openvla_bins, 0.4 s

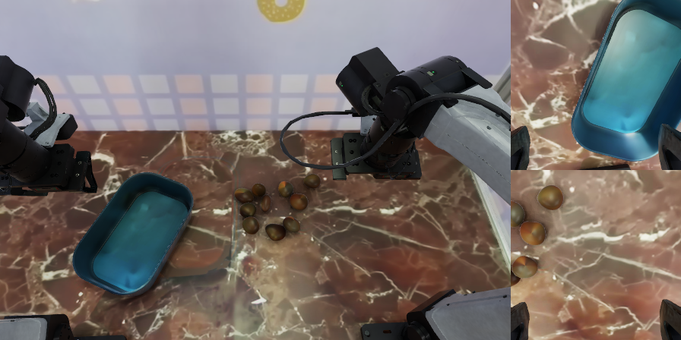R 188 4 616, 4 35 93, 100 -1 -4, 85. L -317 29 604, 9 42 90, 100 -5 -7, 84. Camera 709, 1 -55 -83

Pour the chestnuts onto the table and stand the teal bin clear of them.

127 128 128 128 127 128 221 128 127 128 129 127 127 221
